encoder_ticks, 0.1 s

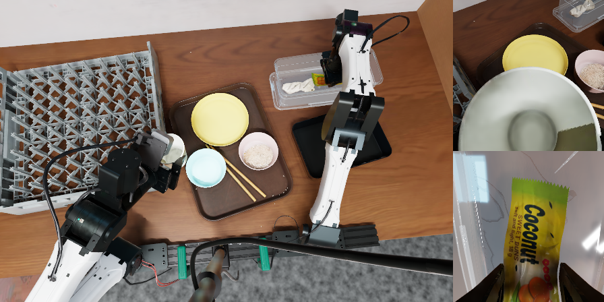R joints -14 149 139 -75 5 73, 499 -403 45, 7 -10 -99, -100 -4 -6, 40. L joints -33 47 46 -37 2 0, 236 96 236, 66 -44 -61, -55 -84 0, 74. Camera 20 -27 906, 29 -2 -96, -10 -100 -1
1888,3748,3630,1198,2106,2876,40,1671,2582,2570,1632,2066,2051,74

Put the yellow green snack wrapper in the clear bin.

1881,3743,3645,1197,2106,2869,35,1671,2582,2570,1632,2066,2051,34
